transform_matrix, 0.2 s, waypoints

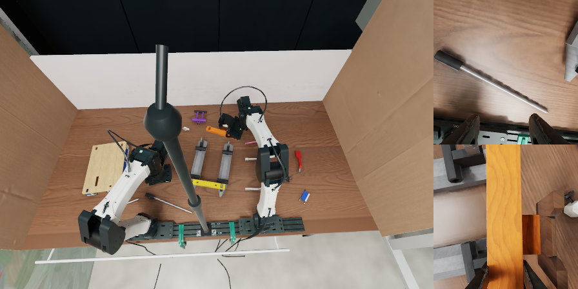R 419 -126 163, 20 43 -88, 92 -40 1, 24. L 183 178 173, 6 -1 -100, 14 -99 2, 40. Camera -149 -35 1010, 51 -3 -86, -5 -100 0
right matrix: 0.346 0.917 0.200 0.419 0.811 -0.400 0.428 -0.126 0.472 0.014 -0.881 0.163; gripper: 0.024
left matrix: 0.989 0.136 0.056 0.183 0.137 -0.991 -0.007 0.178 0.054 0.015 -0.998 0.173; gripper: 0.040

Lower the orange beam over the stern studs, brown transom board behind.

right matrix: 0.225 0.965 0.133 0.415 0.839 -0.261 0.477 -0.095 0.496 0.004 -0.869 0.151; gripper: 0.000
left matrix: 0.956 0.293 0.019 0.176 0.292 -0.956 0.023 0.197 0.025 -0.016 -1.000 0.162
